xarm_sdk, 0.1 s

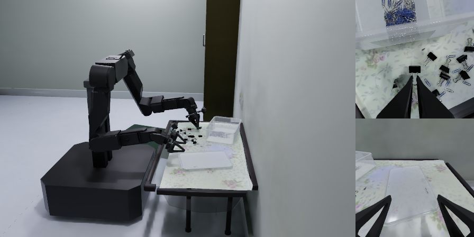R 438 -217 105, 93 1 -37, 2 -100 1, 99. L 484 233 53, 36 -18 -92, -41 -91 2, 9. Camera 598 -1754 828, -12 93 -34, 99 12 0
right.set_servo_cartesian([438.1, -216.9, 104.7, 178.7, -68.3, 2.3])
right.set_gripper_position(843)
left.set_servo_cartesian([483.9, 232.8, 52.7, 178.9, -23.6, -23.9])
left.set_gripper_position(73)

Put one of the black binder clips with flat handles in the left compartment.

right.set_servo_cartesian([437.4, -217.5, 101.9, 178.8, -68.3, 2.3])
left.set_servo_cartesian([512.3, 239.5, 121.5, 179.9, -22.7, -20.9])
left.set_gripper_position(29)
